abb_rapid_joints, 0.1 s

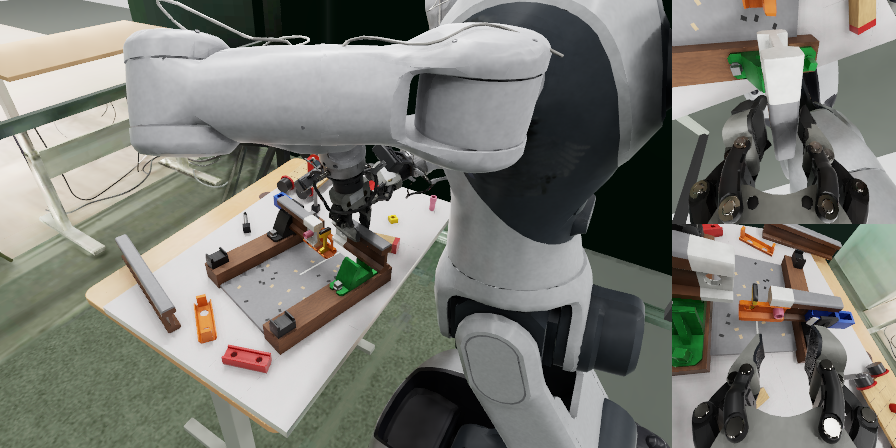R joints 14 -60 -75 -121 -14 46 -40, 308 -48 164, 52 77 -36, 84 -39 38, 44. L joints -9 -54 25 -125 -51 54 -25, 226 65 176, -9 -17 -98, -25 -95 19, 28. Camera -114 660 698, 44 -67 -60, -83 -55 0
T_ROB_R: MoveAbsJ [13.5,-60.3,-74.7,-120.8,-14.5,46.1,-39.8], vmax, fine, tool0;
T_ROB_R: g_MoveTo 44.2;
T_ROB_L: MoveAbsJ [-8.9,-54.4,25.3,-124.5,-50.8,53.5,-24.7], vmax, fine, tool0;
T_ROB_L: g_MoveTo 28.3;

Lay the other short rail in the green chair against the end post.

T_ROB_R: MoveAbsJ [7.8,-63.0,-73.7,-115.0,-16.2,46.5,-41.8], vmax, fine, tool0;
T_ROB_R: g_MoveTo 44.8;
T_ROB_L: MoveAbsJ [-13.8,-56.5,29.8,-124.5,-56.3,50.2,-20.8], vmax, fine, tool0;
T_ROB_L: g_MoveTo 0.0;
